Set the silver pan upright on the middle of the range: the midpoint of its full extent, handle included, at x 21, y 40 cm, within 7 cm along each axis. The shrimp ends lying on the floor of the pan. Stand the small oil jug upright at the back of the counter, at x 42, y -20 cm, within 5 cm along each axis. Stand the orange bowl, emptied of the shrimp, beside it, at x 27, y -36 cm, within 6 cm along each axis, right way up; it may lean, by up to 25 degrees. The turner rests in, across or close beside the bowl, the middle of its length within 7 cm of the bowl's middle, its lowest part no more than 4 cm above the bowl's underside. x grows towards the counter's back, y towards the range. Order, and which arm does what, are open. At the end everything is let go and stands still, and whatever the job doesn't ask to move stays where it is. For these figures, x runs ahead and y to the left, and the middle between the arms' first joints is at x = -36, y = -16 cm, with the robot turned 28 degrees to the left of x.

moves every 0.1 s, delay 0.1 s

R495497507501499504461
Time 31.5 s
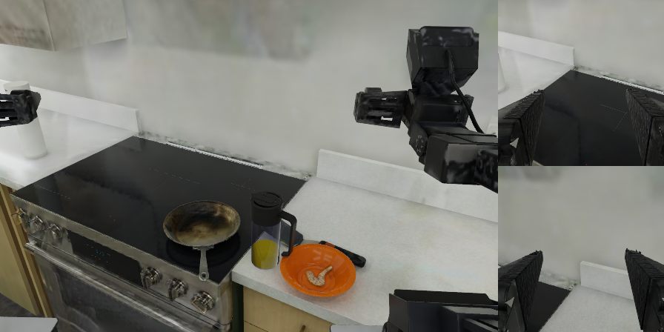C528 R557541398507499600600502493066 L402544404497503600600500503066

R490495514501497508461
R481490524502496513474
R477485530502496516494
R481485523503497513500
R481491524501498512500
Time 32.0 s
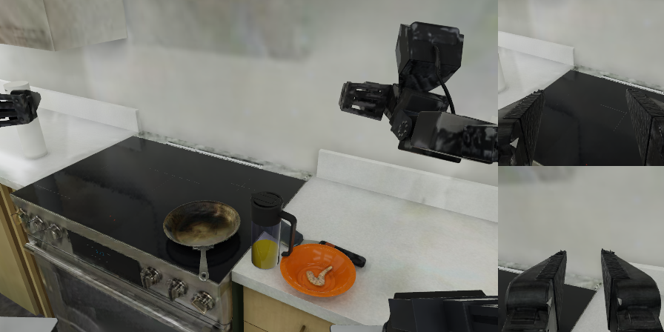C528 R551542406503501600598517497027 L402544404497504600600500503066

R480497528500500513500
R477498528499500513500
R476505525497501512500
R477512523495502511500
R476517522495503510500
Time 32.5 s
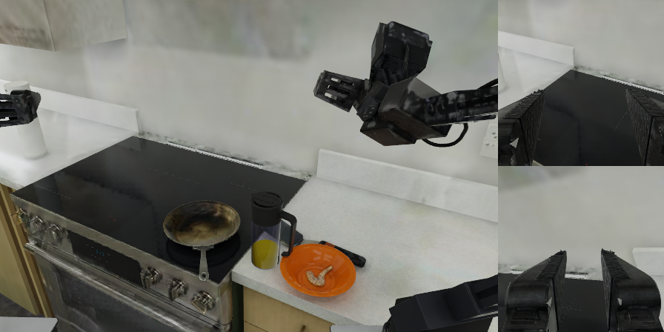C528 R543546417503507600594534495027 L402544404497504600600500503066

R477521517494503508500
R478523514493504506500
R479525512492504505500
R479525509493505504500
R480527506492505503500
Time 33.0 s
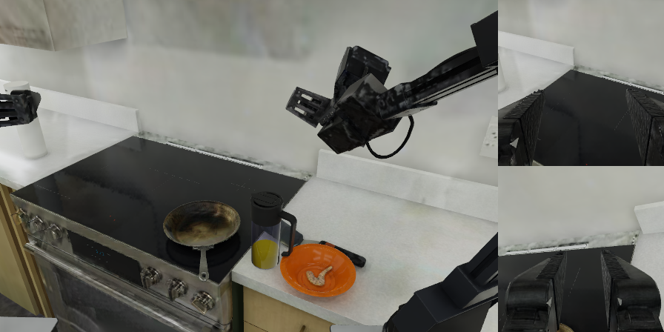C528 R534560424508521597589542483027 L402544404497504600600500503066

R480527504492505502500
R480528501492504500500
R482529499492505499500
R482529498492504499500
R483529496492504498500
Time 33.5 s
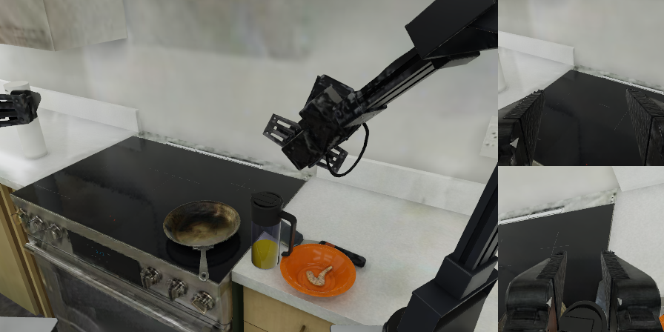C528 R527577423516536592587539470027 L402544404497504600600500503066

R485530495492504497500
R484530494492504496500
R485530492492504496500
R488530489492504495500
R488529489492504495500
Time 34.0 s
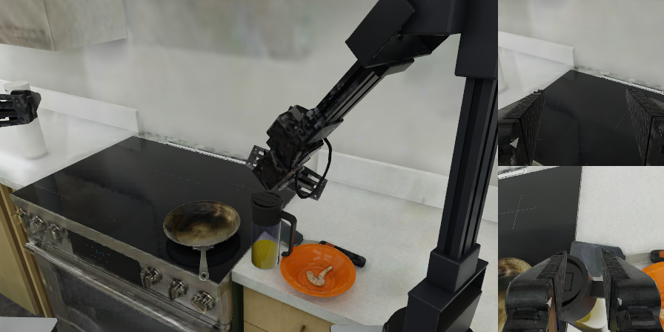C528 R522595419525549583586527458027 L403544404497504600600500503066

R489529487492504494500
R489528485493504494500
R490526485493503494500
R492515491496502496500
R495510493498502497500
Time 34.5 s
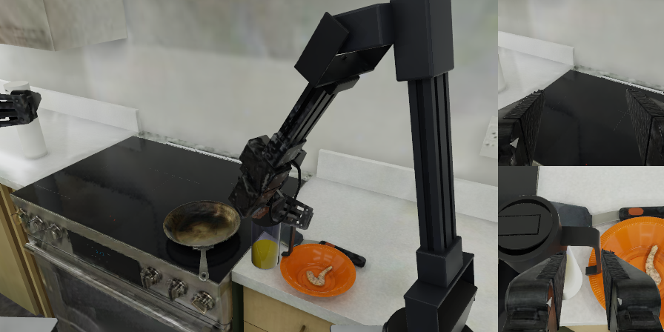C528 R519610412536558573586511449027 L403544404497504600600500503066

R495509492498501497500
R494507493498501497500
R494505494498501497500
R495503496
R494501497500500499500
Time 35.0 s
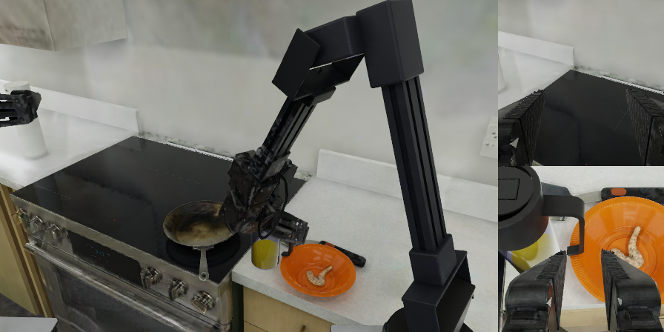C528 R519617408542560568584502446027 L403544404497504600600500503066

R494500498500500500500
R495500498500500500500
R494499498500500500500
R494499498500500500500
R495496501
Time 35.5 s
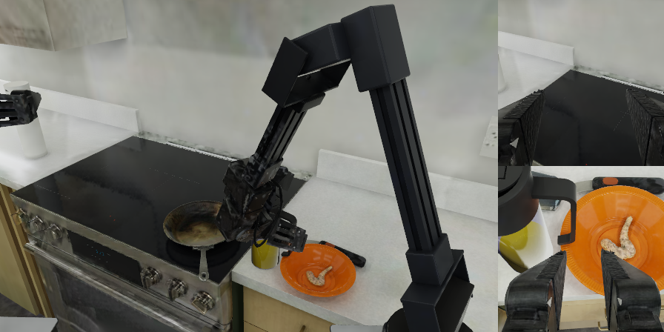C528 R519620405545560566583498445027 L403544404497504600600500503066

R495495502
R494493503
R494493504
R495492504
R494493503
R495493503
R495493503
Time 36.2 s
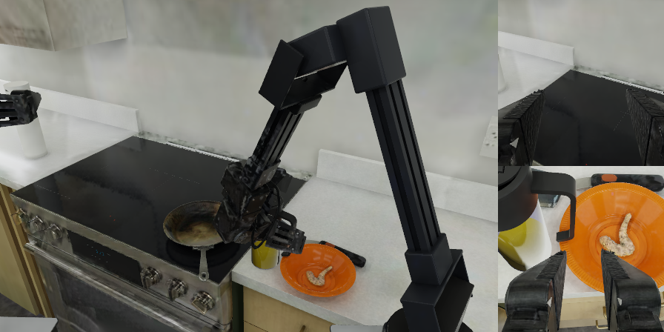C528 R518621405545560566583497445027 L403544404497504600600500503066

R497494502
R498496502
R499498500
hold
hold
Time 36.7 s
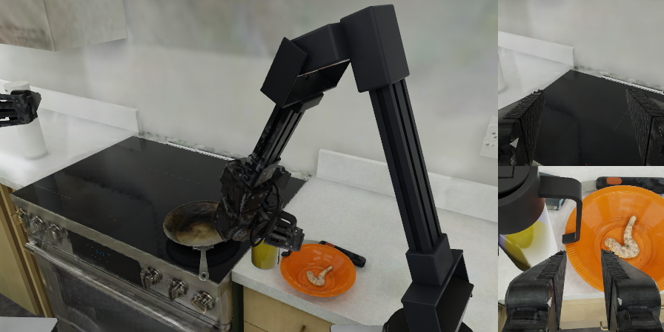C528 R517619406544560567584499445027 L403544404497504600600500503066

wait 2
R504504508500499500500
R508507516500498500500
R514514525
R517519527499499499500
R516519523
R513518517
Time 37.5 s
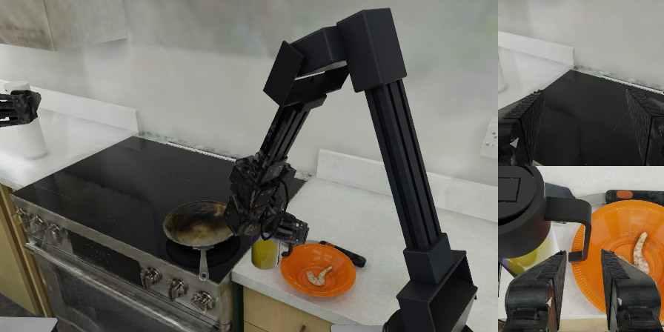C528 R520622413542560569586500448027 L403544404497504600600500503066

R511517514
R510516511
R509515509
R508512507
R507511506
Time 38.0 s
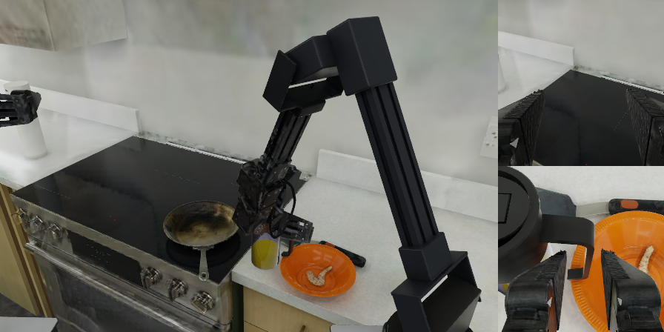C528 R523626419541560569586499449027 L403544404497504600600500503066

R508512505
R508512505
R508511506
R507510503
R505508502
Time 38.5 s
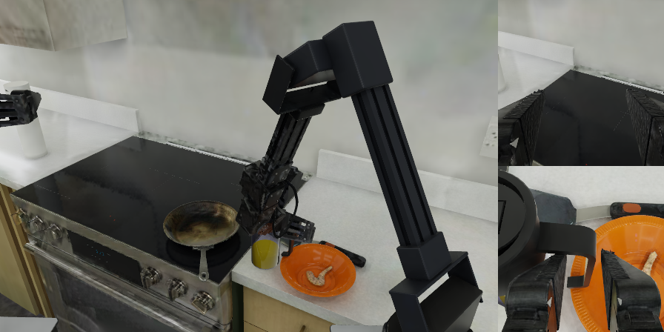C528 R525628422541560569586499449027 L403544404497504600600500503066

R506508500
R505507499
R506507499
R505507499
R504506499
R502504499
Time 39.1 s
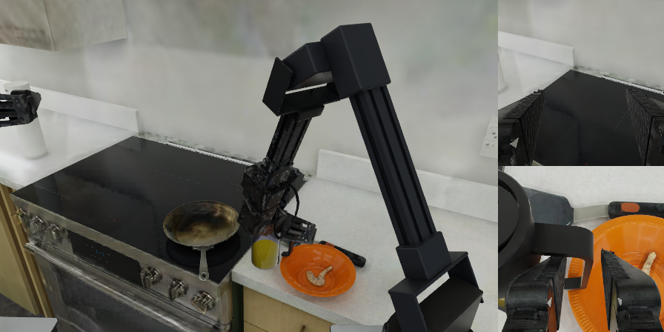C528 R526629422542560568586499449027 L403544404497504600600500503066

hold
hold
hold
hold
R500500500500500500473
R499499500500500500473
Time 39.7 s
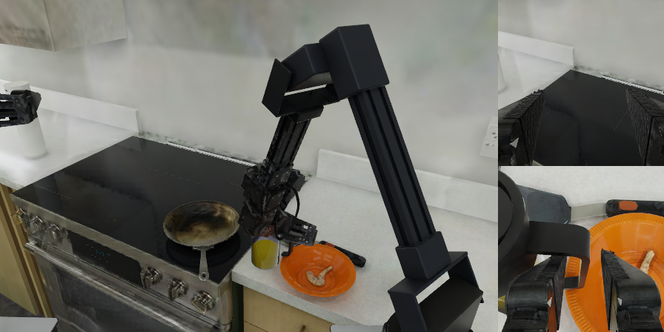C528 R526630422542560568586499448020 L403544404497504600600500503066

R500500500500500500486
R500500499500499500494
R500500500500500500494
R501500499499500499494
R501488500
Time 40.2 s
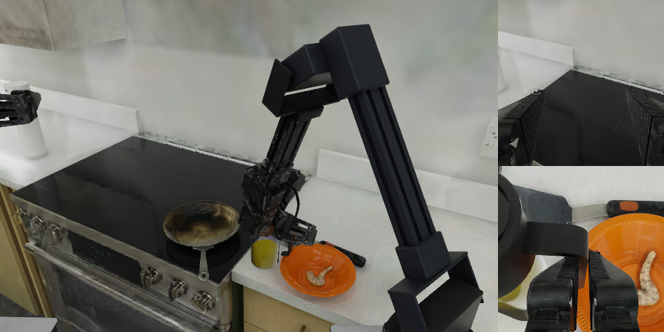C528 R526630422542560568585500448006 L403544404497504600600500503066

R500476500
R499460500
R499448501
R497456503504501503495
R498472503504501504495
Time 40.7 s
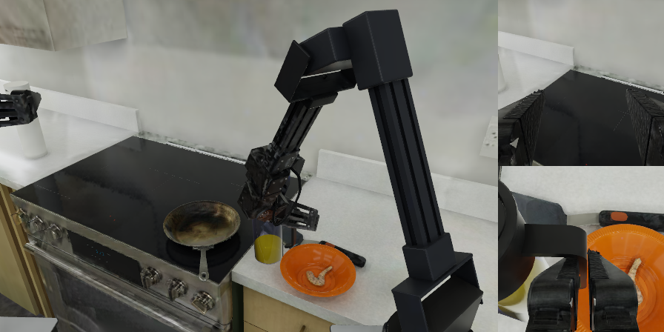C528 R526620421543562566586495449005 L403544404497504600600500503066

R499486501503500502495
R498489501503500502495
R498488503503500502495
R498488503503500502495
R498490503503500501495
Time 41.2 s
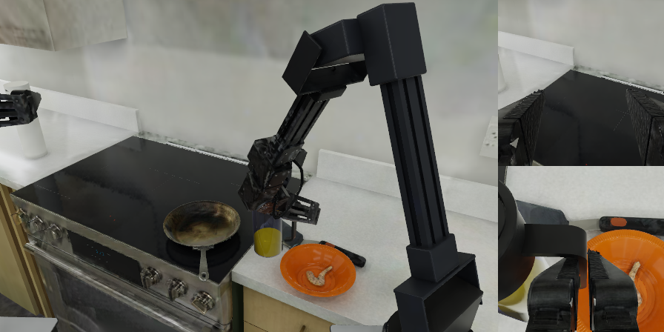C528 R526617421542561567586497449005 L403544404497504600600500503066

R499495501
R499497501
hold
hold
hold
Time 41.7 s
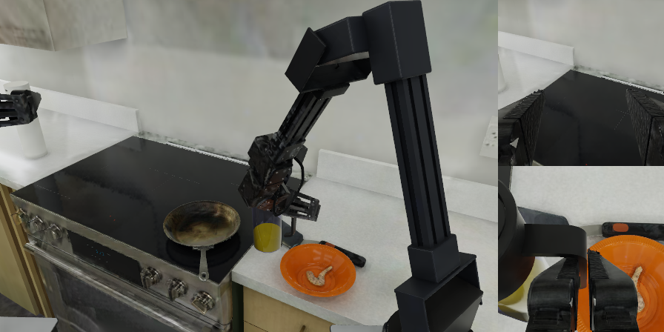C528 R526615422542560568586498448005 L403544404497504600600500503066

hold
R508500507
R517500514500501501495
R527500522500502501495
R534500527500504500495
R529499526
R526499528500502500495
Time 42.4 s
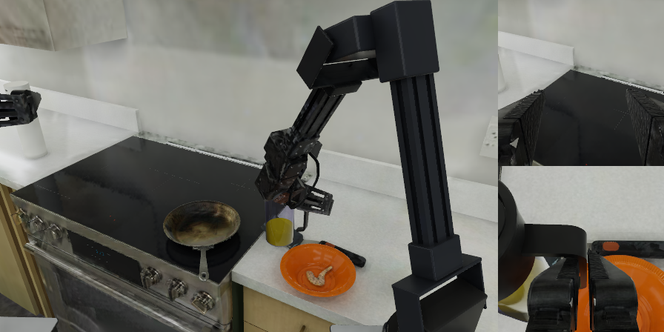C528 R535615428544560567584499446005 L403544404497504600600500503066

R527501528
R530503530499501500495
R533506530499502500495
R533507530
R532507530498502499495
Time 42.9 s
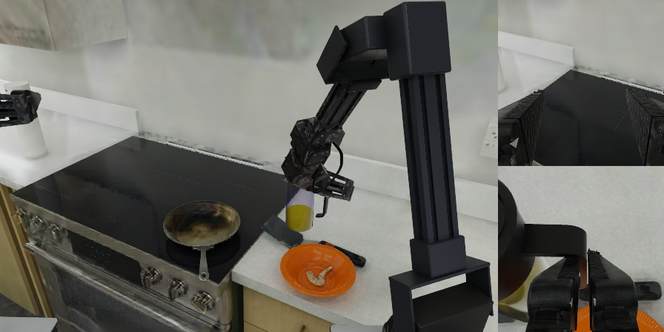C528 R548613439545560566583500444005 L403544404497504600600500503066

R532506531
R533506531499502500495
R533507530499503500495
R533506531
R533506530499502500495
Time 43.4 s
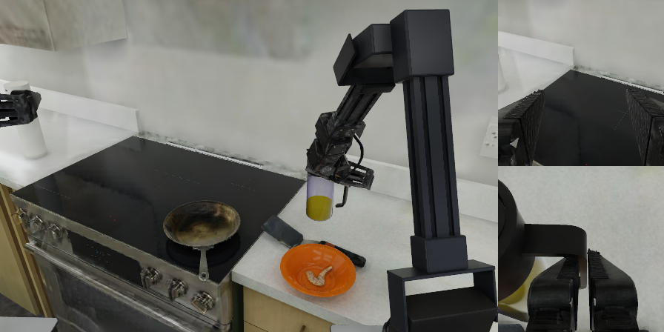C528 R563614450547560564581499441005 L403544404497504600600500503066

R534505531499502501495
R534505531500503501495
R534504532500503501495
R533505531
R533504531500503501495
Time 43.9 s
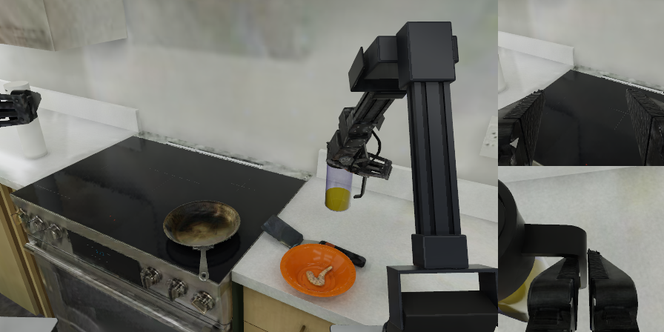C528 R577614462549560563579499439005 L403544404497504600600500503066

R534503531500503501495
R534504531500503501495
R532509531501502502495
R529516529501502502495
R526519525
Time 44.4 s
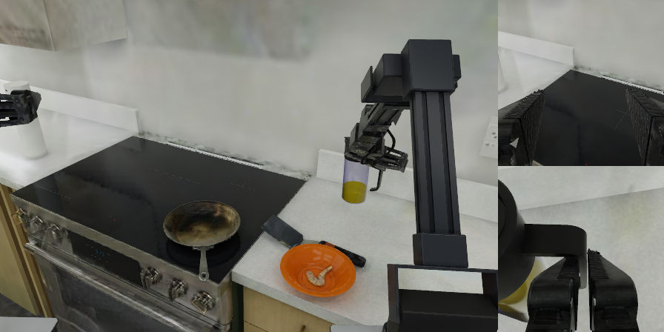C528 R591617473552561560577498436005 L403544404497504600600500503066

R517513518
R509514512
R504514510
R502515509502500500495
R503514508
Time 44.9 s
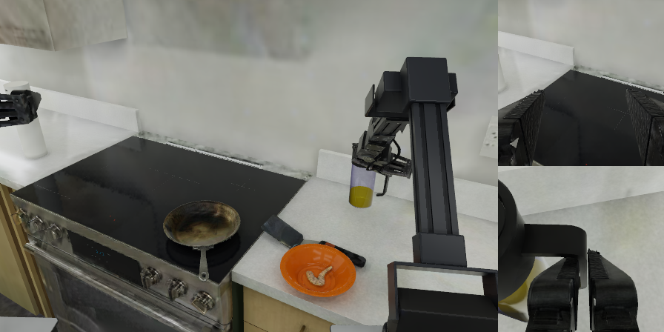C528 R597624477552561559576498435005 L403544404497504600600500503066

R503510508
R503509507
R502508506
R501508506
R501508505
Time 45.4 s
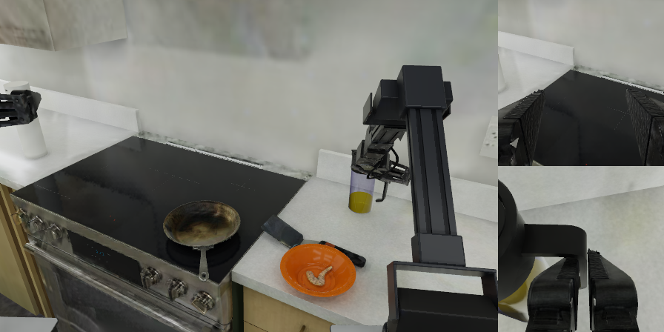C528 R597628477553561559575498434005 L403544404497504600600500503066

R502507505
R501506504
R501506503
R501506503
R501506503
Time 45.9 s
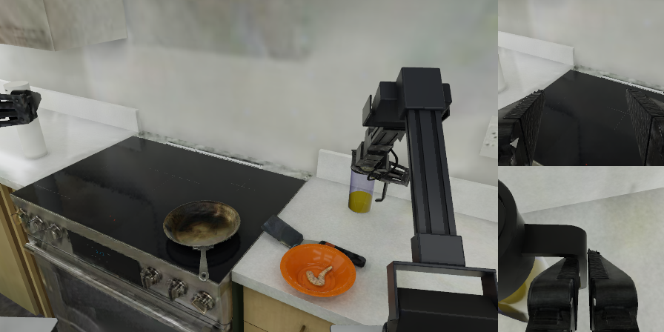C528 R598629478553560560575500434005 L403544404497504600600500503066

R502505501
R501506499
R501505499
R500504499
R500503498
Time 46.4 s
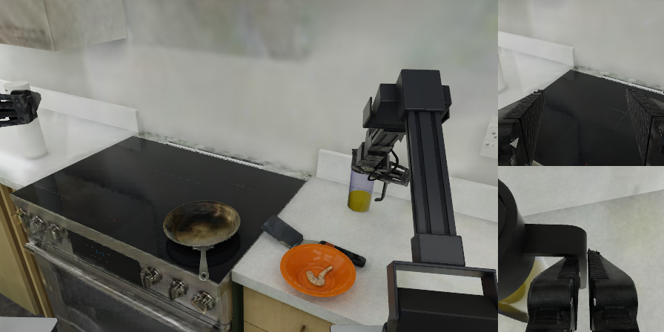C528 R598629479552560561575501434005 L403544404497504600600500503066

R500504498
R500503498
R499504498
R500502499
R500503498
R500503498
R500502499
hold
R500503498
R500502499
R499502499
R499502499499500500521
R499501499499500500521
R499498501501500501515
R499494502
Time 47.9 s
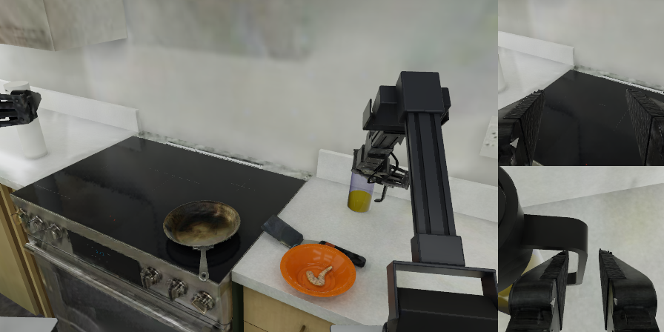C528 R598632478552561559576498435024 L403544404497504600600500503066

R499493503
R501494502
R501493502
R493485495
R486478488
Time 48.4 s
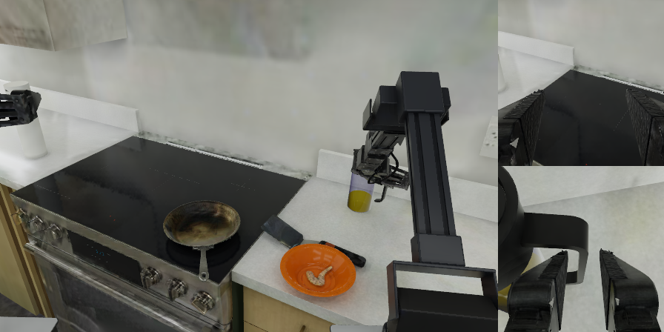C528 R598632477552561559576499435025 L403544404497504600600500503066

R479471482
R471469480501498500500
R469474478500496500500
R469483478499495501500
R467491477498493501500
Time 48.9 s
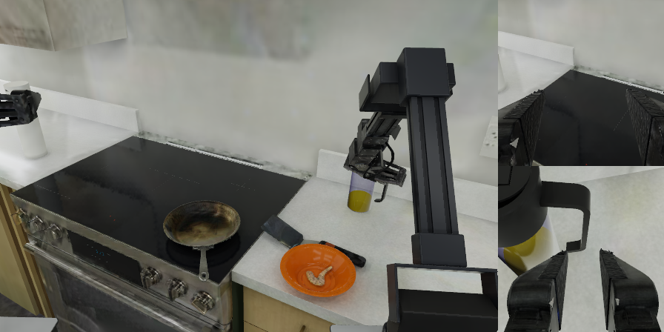C528 R589624469551562560576500435025 L403544404497504600600500503066

R464496477498492501500
R473497485498494501500
R472499484498493501500
R471502480497492502500
R467504476496491502500
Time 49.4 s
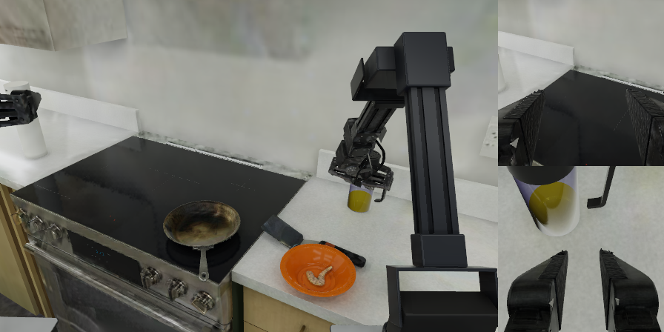C528 R576624460544566562582499443025 L403544404497504600600500503066

R473502483497493501500
R474503481497493501500
R473505476496492502500
R470506471495491502500
R477504479497493502500
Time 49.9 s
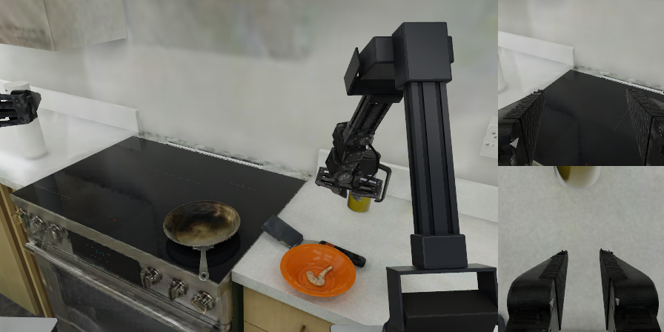C528 R565626451535571562588499452025 L403544404497504600600500503066

R476504478497493502500
R477506472495493502500
R474507467494492502500
R479505476496493501500
R481506474496493501500
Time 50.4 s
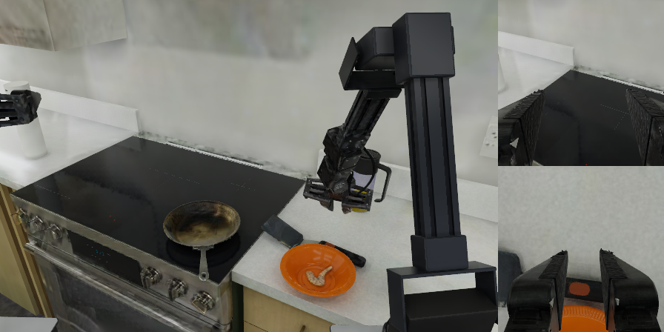C528 R554628440526575560592500461025 L403544404497504600600500503066

R481507468495493501500
R478508462493492502500
R482507472495494501500
R484507470495494501500
R486508466494494501500
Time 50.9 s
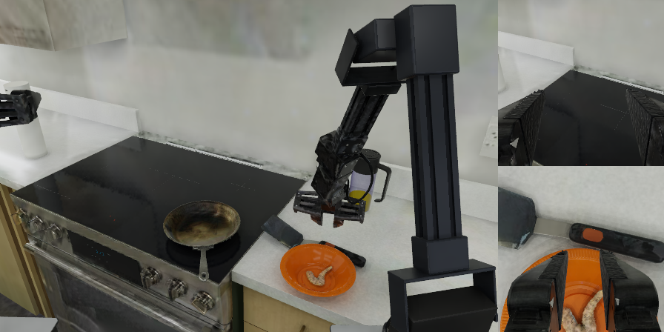C528 R546630428518580557595500469025 L403544404497504600600500503066

R484508462493493501500
R487508469494494501500
R490506472495495501500
R493506474495496500500
R494506475495496500500
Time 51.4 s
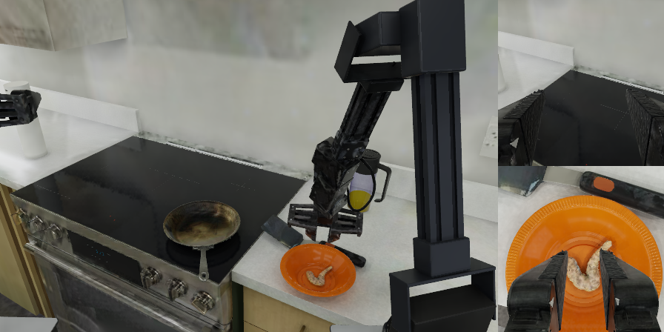C528 R541632416512584553597501477025 L403544404497504600600500503066

R494506479496496500500
R496506482496497500500
R496506484497497500500
R497505486497498500500
R497505487497498500500
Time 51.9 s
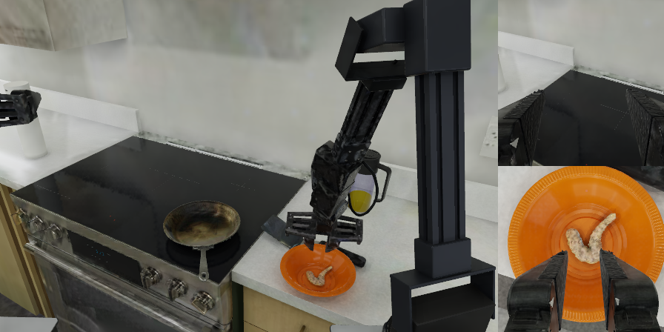C528 R539633410509586550598501481025 L403544404497504600600500503066

R498505487497498499500
R497505486497498499500
R498504489498498499500
R499504491
R500504494
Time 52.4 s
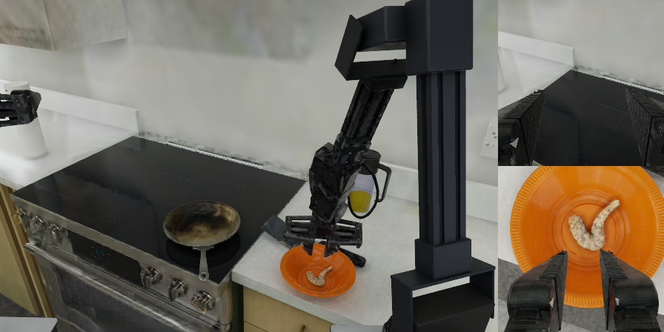C528 R537633407508587549598501483025 L403544404497504600600500503066

R500504495
R500504496
R501504495
R500504496
R500503497
R500503498
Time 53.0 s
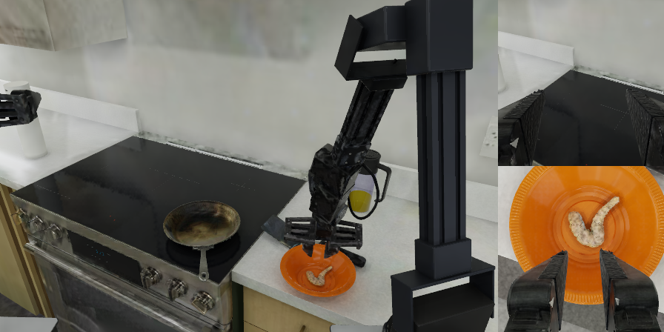C528 R537633406508587549599500483025 L403544404497504600600500503066

R501503498
R501503498
R501503498
R501502499
hold
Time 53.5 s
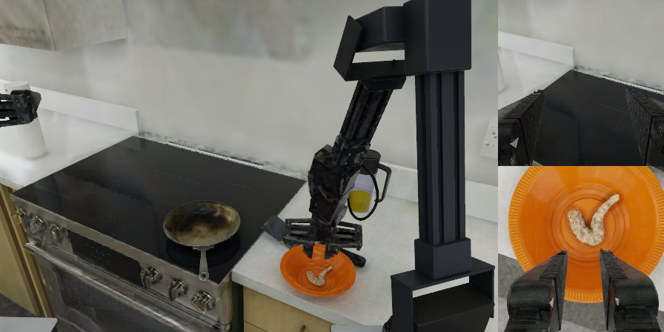C528 R537634405508587548599500483025 L403544404497504600600500503066

hold
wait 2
R502509506499499500525
R502517512500497501525
R503526520500495501515
R503527524501494500500
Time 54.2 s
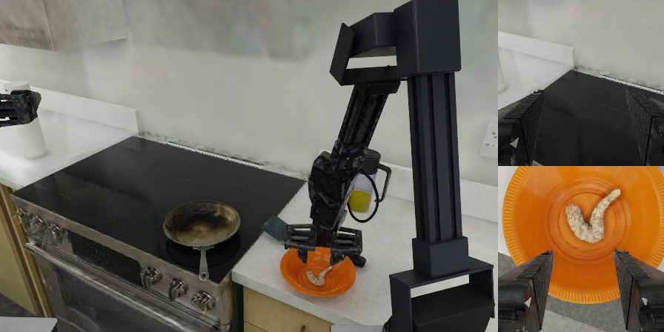C528 R538638406507588546599500485049 L403544404497504600600500503066

R503522523502494499500
R502519518502496500500
R500517515502497500500
R501515513
R500512512
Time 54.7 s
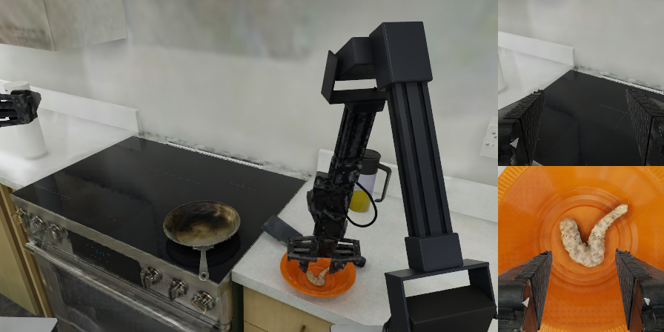C528 R539649410505589546600499491050 L403544404497504600600500503066

R501505510
R500503509
R501504508
R501505508
R501504508
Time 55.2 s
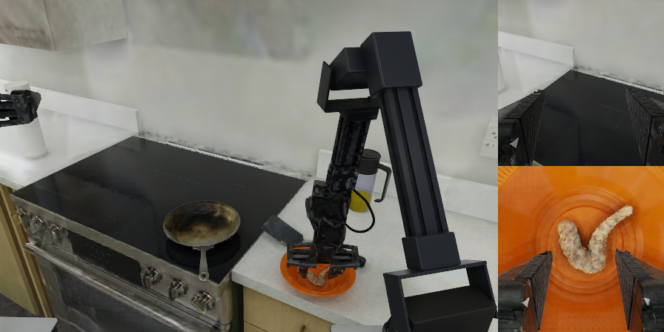C528 R539654411504589546600499492050 L403544404497504600600500503066

R501504508
R500504508
R500502508
R500499508
R500497508
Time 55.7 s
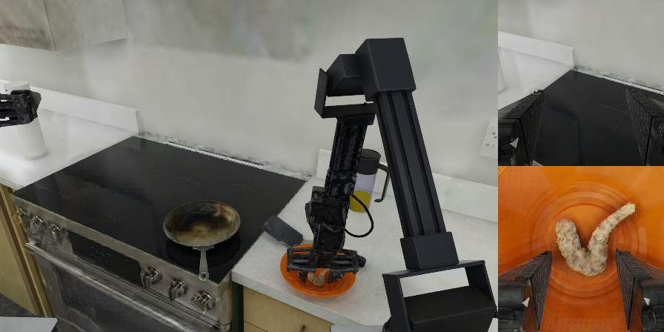C528 R539656411504589546600499492050 L403544404497504600600500503066

R500497507
R500497507
R500497507
R500497506
R500498504
R500498503
R501498503
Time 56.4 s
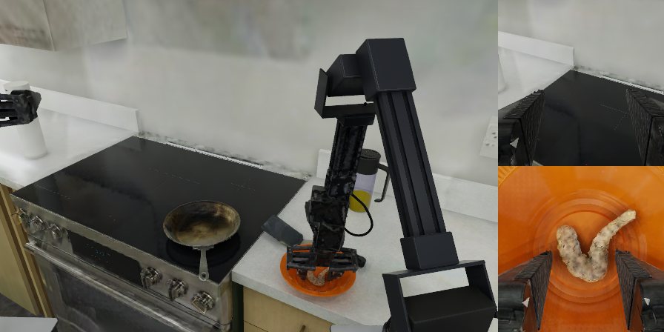C528 R539656413504588547600499492050 L403544404497504600600500503066

hold
hold
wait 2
R499499500500500500494
R500500500500500500494
R499499500500499500488
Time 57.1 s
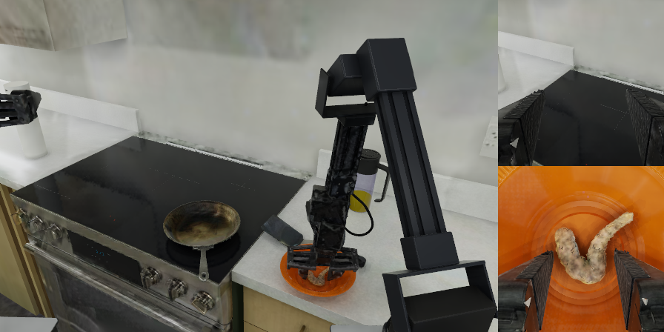C528 R540656413505588547600499491046 L403544404497504600600500503066

R499499500500499500488
R500499500500500500488
R500499501500500500488
R500499501500500500488
R500499501501500500494
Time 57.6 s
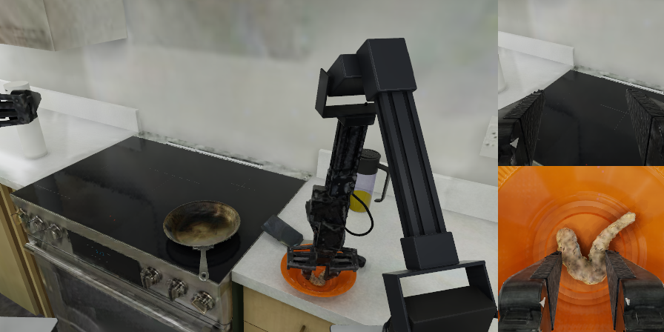C528 R539656413504588547600499492033 L403544404497504600600500503066

R500499501501500500494
R500487501501500500494
R500476500500500500504
R500462498
R500456494
